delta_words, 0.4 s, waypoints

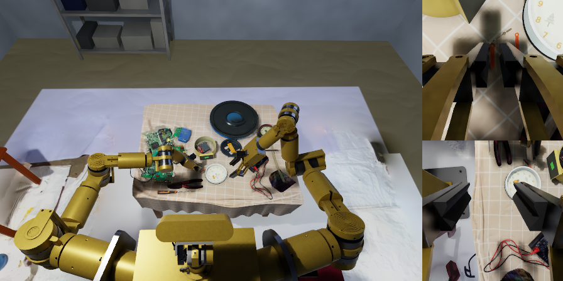R 119 977 520, -40 91 2, 5 0 100, 50. L -49 1221 667, 36 89 27, 66 -4 -75, 12. Camera 1248, 2 82 57, 100 -2 0

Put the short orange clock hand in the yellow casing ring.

R right 0 tipaway 0 open 1 L right 1 near 1 tipaway 0 close 8
